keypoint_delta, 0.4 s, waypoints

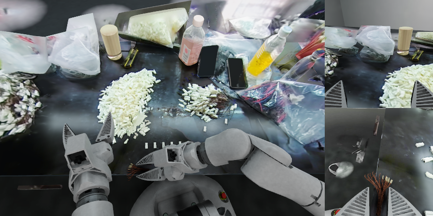R -40 619 82, -71 70 -8, -11 0 99, 29. L -198 495 206, -32 40 86, 94 2 34, 119. Base. Camera 639, 5 88 46, 100 -5 0

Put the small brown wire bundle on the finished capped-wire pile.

R518460514499499506501500492 L500501500 B500500500
